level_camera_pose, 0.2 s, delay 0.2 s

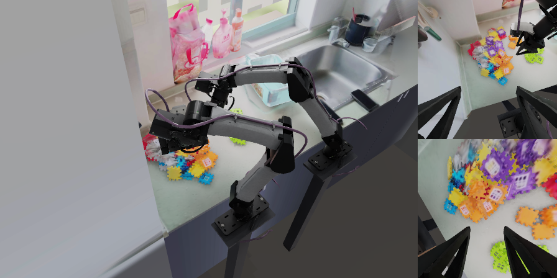R 12 977 896, -27 94 -22, -9 21 97, 55. L -79 795 674, -18 80 58, 95 0 31, 90. Camera 1093, 1 76 65, 100 -1 0
R503744474473594478491521597055 L480699418482580558595500531090

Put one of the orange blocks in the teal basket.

R501747470471592473458514590056
